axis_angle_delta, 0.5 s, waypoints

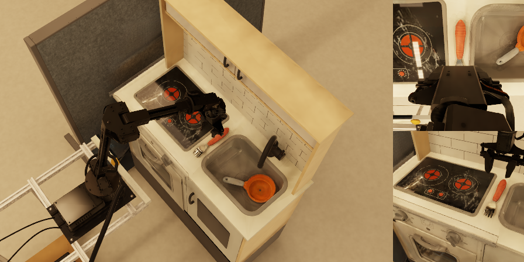R 342 -74 102, 2 0 -100, 3 -100 0, 39. Camera -107 -574 1390, 28 36 -89, 79 -62 0

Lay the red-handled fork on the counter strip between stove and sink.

position: -0.2 -0.2 0.2; rotation: -0.40 0.90 0.16 1.3; gripper: 4.1
